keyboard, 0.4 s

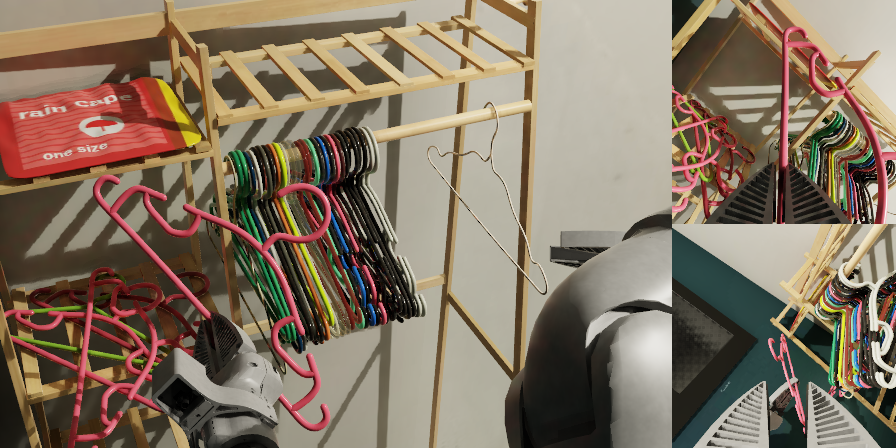R 277 565 827, -99 -9 7, -3 82 57, 37. L -144 630 760, -25 11 96, 70 -66 26, 8. Camera 824, 0 54 84, 100 0 0

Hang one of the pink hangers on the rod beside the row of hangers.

L> d77 f11 w41 i2 e7 l8 x8
